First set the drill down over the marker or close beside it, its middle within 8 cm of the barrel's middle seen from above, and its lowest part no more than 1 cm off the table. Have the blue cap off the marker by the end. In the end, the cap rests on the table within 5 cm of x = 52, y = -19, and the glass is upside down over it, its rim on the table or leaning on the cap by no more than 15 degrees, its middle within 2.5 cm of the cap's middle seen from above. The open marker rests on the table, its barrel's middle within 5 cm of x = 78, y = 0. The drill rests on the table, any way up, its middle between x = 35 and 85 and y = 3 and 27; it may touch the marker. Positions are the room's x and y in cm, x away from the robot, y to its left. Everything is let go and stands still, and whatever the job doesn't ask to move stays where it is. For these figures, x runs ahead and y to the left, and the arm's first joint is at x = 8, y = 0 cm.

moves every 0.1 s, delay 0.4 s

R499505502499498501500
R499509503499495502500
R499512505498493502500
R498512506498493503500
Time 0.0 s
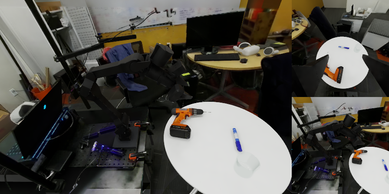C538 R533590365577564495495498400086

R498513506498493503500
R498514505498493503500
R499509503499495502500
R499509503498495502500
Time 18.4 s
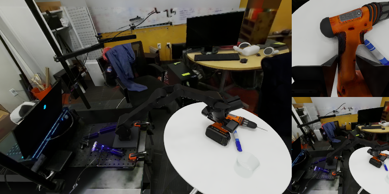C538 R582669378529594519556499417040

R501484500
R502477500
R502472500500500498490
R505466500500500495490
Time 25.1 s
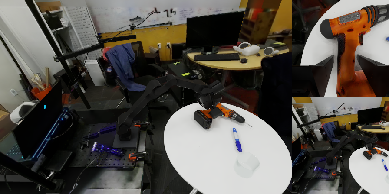C538 R578669402535593508525499403058

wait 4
R499494500
R500486500
R500476496
R502468492500498498500
R503477488499497497500
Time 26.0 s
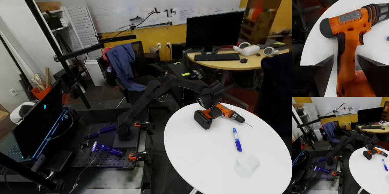C538 R578669402534594508525499403058

R503488487499496497500
R503496487499496498500
R503496486499496498500
R504495486500496497500
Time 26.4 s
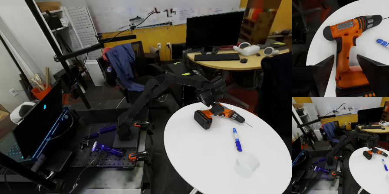C538 R579658399537593508528498404058

R503496488500497497500
R503498489500497498500
R503499488499497498500
R504499486499496497500
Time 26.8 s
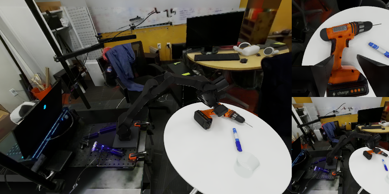C538 R580657394539592510532496405058

R504499485499496496500
R503500486500496497500
R503499487499496497500
R504498487499496497500
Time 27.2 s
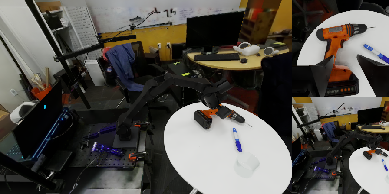C538 R582656389542590511536494407058

R503500487499496497500
R503500487500496498500
R504500486499496498500
R504498485499496497500
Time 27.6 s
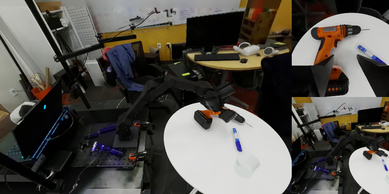C538 R583656383545588512541492409058

R503499485499496497500
R503500486500496497500
R504499487500496497500
R504501487499496497500
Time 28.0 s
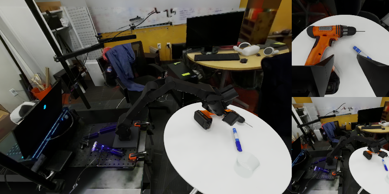C538 R585656378547587514546490412058

R504501486499496497500
R504500486499496497500
R503500486500496497500
R504499485499497497500
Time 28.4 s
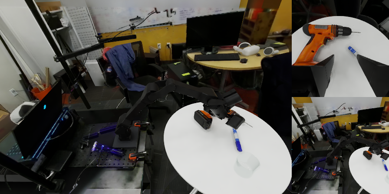C538 R586655372550585517550487414058

R504501487499496497500
R504501487499497497500
R503502489500497498500
R503503491500497498500
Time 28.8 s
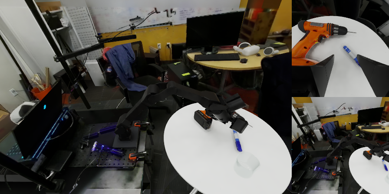C538 R588656366553583519554485417058

R502505492500497498500
R502505493
R502504493499498499500
R502502494
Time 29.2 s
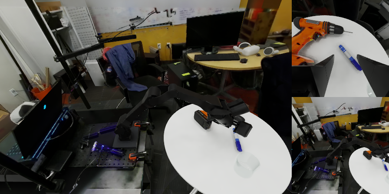C538 R589656362554581521557483420058

R501503494500498499500
R501503495
R501503496500499499500
R501503496
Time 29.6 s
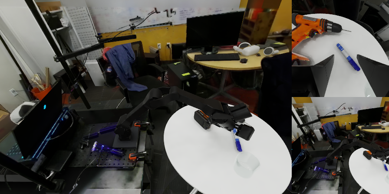C538 R590658359555580522559480422058

R501503496500498499500
R501502497
R501502497
R501502497499500499500
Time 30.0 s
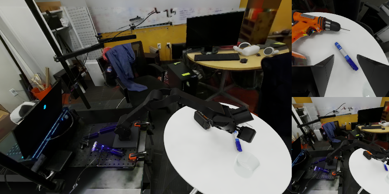C538 R590659357556580523560480422058

R500504497
R500504497500499500500
R501504497
R501504497500499499500
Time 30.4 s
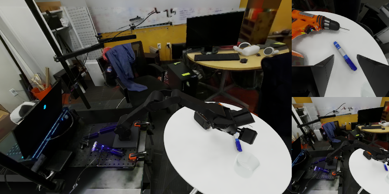C538 R591660356557579523561479423058

R501503498
R500503499
hold
hold
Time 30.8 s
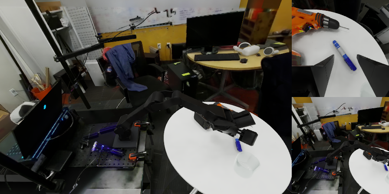C538 R591661354557579524561479424058

hold
hold
R504502502
R509505504
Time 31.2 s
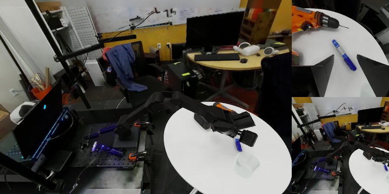C538 R591662354557578524561478424058

R510509504
R508512504
R507513503500499500500
R507511502
R504512502499500499494
R501512501500500500494
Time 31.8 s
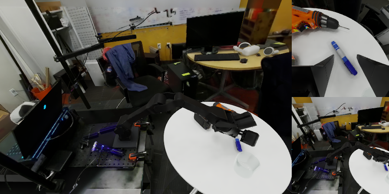C538 R594665356557578524562478424058

R500512500
R500510501
R501507500500500500494
R500505500500500500495
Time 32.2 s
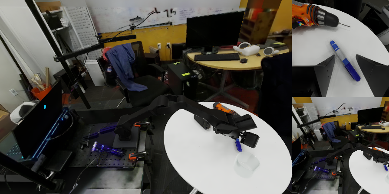C538 R596670356558578524562477425050

R500503500
hold
R500501500500501500460
R499501500500500500460
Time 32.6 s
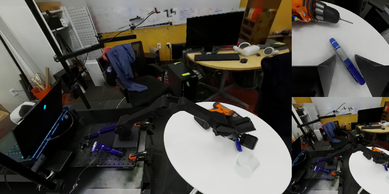C538 R596673356557578524562478425046

R499501500500500500468
R500501500500500500487
R500500500500500500488
R500500499500500500488
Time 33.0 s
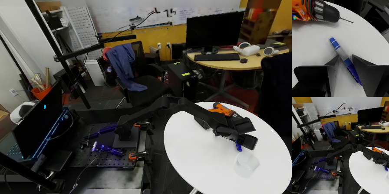C538 R596673356558578524562477425014

R500500500500500500488
R499497500
R500493501
R500487501
R500481500
R500483499
R500487500
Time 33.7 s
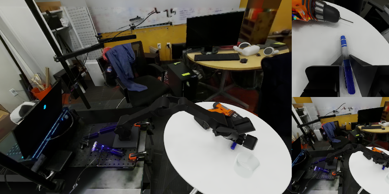C538 R596673356557578524562478425012

R500493500
R501497501
R501498500
hold
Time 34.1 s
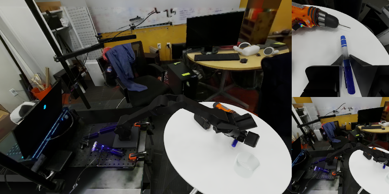C538 R596667356557578524562478425012

hold
hold
hold
R497494497500503500490
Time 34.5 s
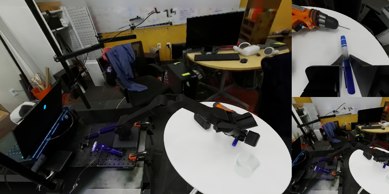C538 R596666356558578524562478425012

R493489493501506500490
R485481484503512500490
R479473479504516500490
R475470475504519501490
R475469476504520501490
R481481481503515500490
R487490487502510500490
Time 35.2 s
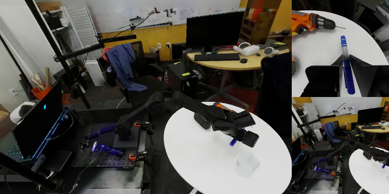C538 R591659351561578518550480416012

R490496489501508500490
R490495490502508500490
R490494489502509500490
R494497494501505500490
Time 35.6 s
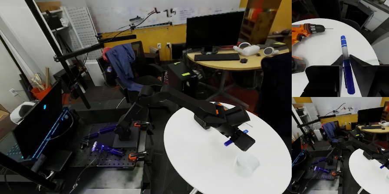C538 R584650343563577507531483407012

R494499494501505500490
R492499492502506500490
R489498490502508500490
R489498488502509500490
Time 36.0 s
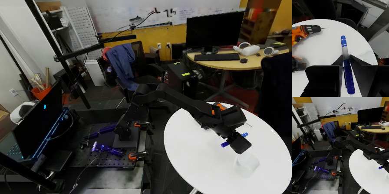C538 R580647339563577502520485403012

R491499489501508500490
R490499490501508500490
R490499490502508500490
R489500489502509501490
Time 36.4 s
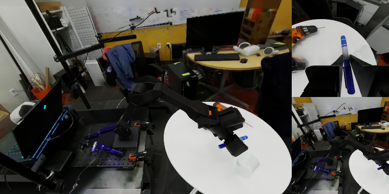C538 R576647336563577497511487401012

R490498488502509500490
R491498490502508500490
R490499490501507500490
R489499489501508500490
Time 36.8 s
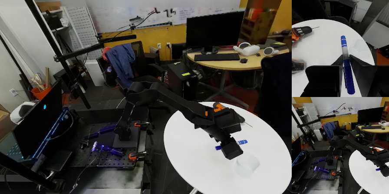C538 R573646332563578492500490401012

R489499489502509500490
R489499489502509500490
R491499491502507500490
R490499490502507501490
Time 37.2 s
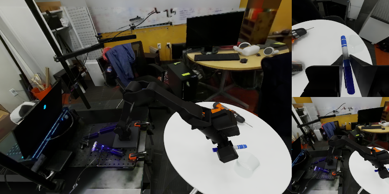C538 R569646328561578487490491401012

R490498489501508500490
R489499489502509500490
R489500489502509500490
R491498490502508500490
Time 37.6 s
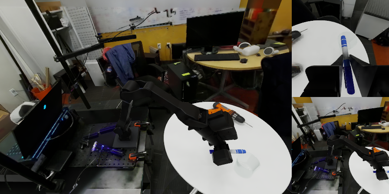C538 R565645323559578481477494403012

R490500490501507500490
R490502490501508500490
R489503489502509501490
R489503490502509501490
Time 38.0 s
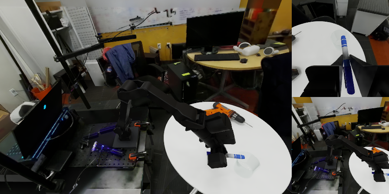C538 R561644319557579476466496406012

R493501493501506500490
R496507496
R498511498501501500490
R498515497501502500490
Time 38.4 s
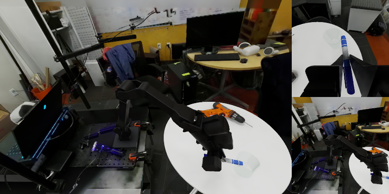C538 R557645316553580472457497410012

R498516497
R498515497500502500490
R498513498
R499513499
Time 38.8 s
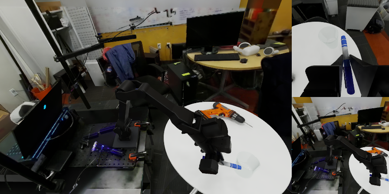C538 R556649314552580471453498412012

R500514499
R500515499
R500515500
R500516500
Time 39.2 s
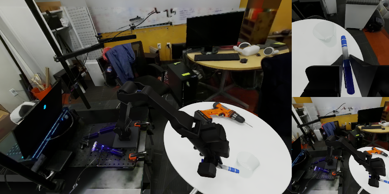C538 R555654313552580470452498412012

R500515500
R500513500
R500512500
R500508500
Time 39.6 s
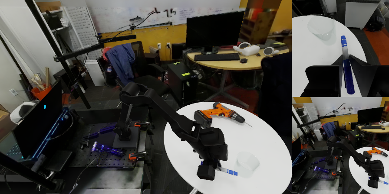C538 R555660313552580470452498412012

R500508500
R500509500
R500509500
R500509500
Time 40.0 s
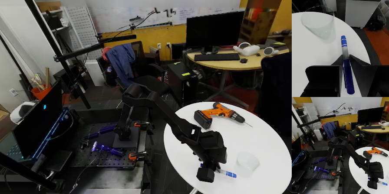C538 R555664313552580470452498412012

R500507500
R499507500
R500506500
R500505499
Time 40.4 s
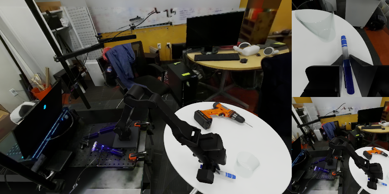C538 R555667313552580470452498412012

R500506500
R500506501
R500506501
R500505500
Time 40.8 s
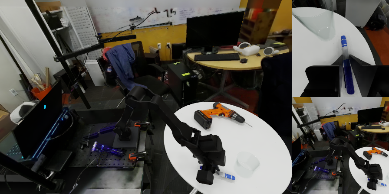C538 R555669313552580470452498412012

R500504500
R500505500
R500505500
R499506499
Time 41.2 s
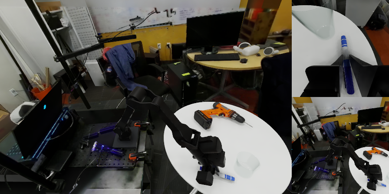C538 R555671313552580470452498412012

R499505500
R499505500
R500502501
hold
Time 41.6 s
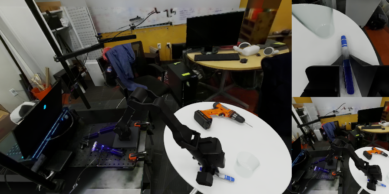C538 R555672313552580470452498412012

R499502500
R499502500
R499502500
R499502501
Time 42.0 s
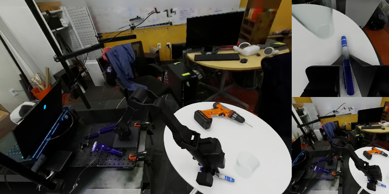C538 R555673313552579469452498412012

hold
R499502500
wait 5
R496506503
R493512503
R493514503
R492516504
R490518505
R488519506502501502490
R489518506502500503490
R489518505501500503490
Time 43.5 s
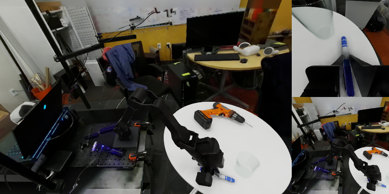C538 R555673313556576468452498412012

R488518505501500503490
R489518505502500503490
R490519505502500504490
R489520506502500505490
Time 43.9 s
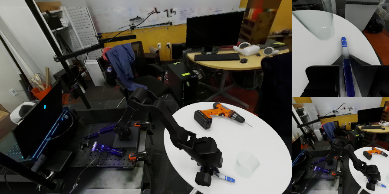C538 R555673313558574466451499413012

R487521506503500505490
R488521505503500505490
R490521505503500505490
R490521505503500505490
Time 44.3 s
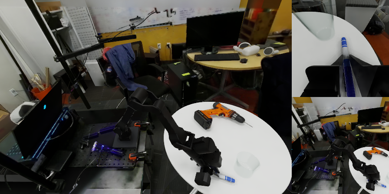C538 R555673313560572465451498413012

R485532508505500509490
R489526506504500507490
R490524505503500506490
R492519504503500506490
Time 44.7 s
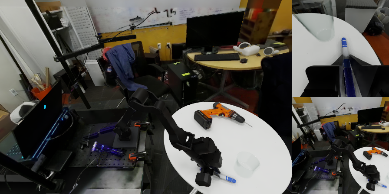C538 R556673312561571465451499413012

R494515503503500506490
R492517504503500507490
R489519506503500506490
R489518506503500505490
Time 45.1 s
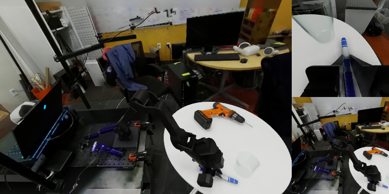C538 R558673311562570464451499413012

R488519506503500506490
R500500500500500500490
R500500500
R495507501
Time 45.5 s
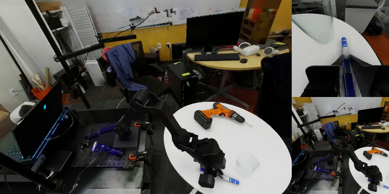C538 R559673311561571465451498413012

R494509503502500503490
R493509504502500504490
R493508503501500504490
R493509503502500504490
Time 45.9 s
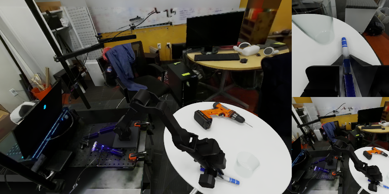C538 R559673311561571465451499413012

R493509503502500503490
R493510504502500503490
R493509504502500504490
R493508503501500503490
